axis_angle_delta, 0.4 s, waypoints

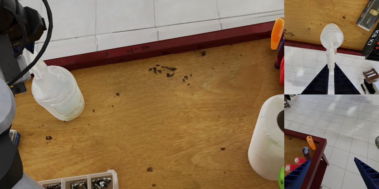R 432 -220 145, 78 12 -62, 15 -99 -1, 103. L 530 395 241, 16 3 -99, -4 100 3, 13. Camera 67 190 796, 48 3 -88, -25 -95 -17

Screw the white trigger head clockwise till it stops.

left position: -0.2 0.0 0.0; rotation: -0.82 -0.07 -0.56 0.1; gripper: 4.2
